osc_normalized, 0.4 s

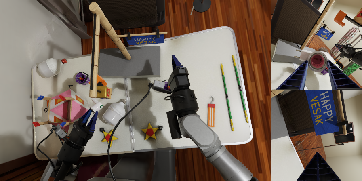R 496 -228 246, 94 24 -23, 28 -20 94, 0. L 276 109 250, 90 -44 0, -36 -73 58, 46. Camera 284 -201 903, 11 19 -98, 0 -98 -19

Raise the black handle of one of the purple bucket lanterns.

[-0.095, 0.173, -0.211, -0.038, 0.262, -0.175, 1.00, 0.000, 0.000, 0.000, 0.000, 0.000, 0.000, 0.98]
